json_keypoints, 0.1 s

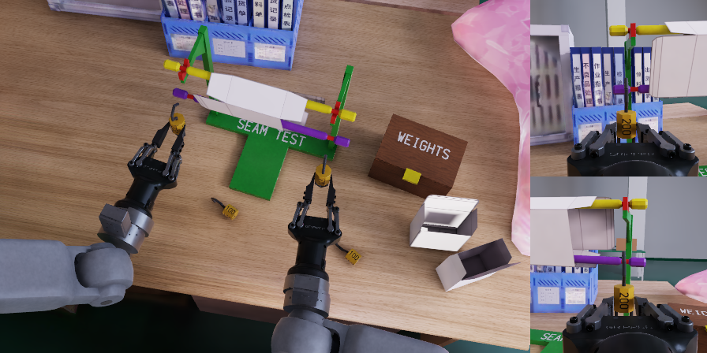R 512 -19 177, 100 4 -5, 5 -100 3, 27. L 556 266 179, 99 -14 -4, -14 -99 -2, 27. Camera 92 -6 1163, 38 8 -92, 21 -98 0
{"right": {"points": [392.7, -24.0, 183.0, 511.3, 4.8, 176.3, 513.5, -42.0, 177.7]}, "left": {"points": [437.2, 281.9, 184.2, 552.7, 242.3, 178.7, 559.2, 288.8, 179.7]}}

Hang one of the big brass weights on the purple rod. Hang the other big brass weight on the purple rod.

{"right": {"points": [398.3, -21.4, 184.1, 517.9, -8.0, 180.7, 518.5, -28.0, 181.1]}, "left": {"points": [438.4, 274.2, 183.8, 555.9, 247.8, 182.3, 558.6, 267.6, 182.6]}}
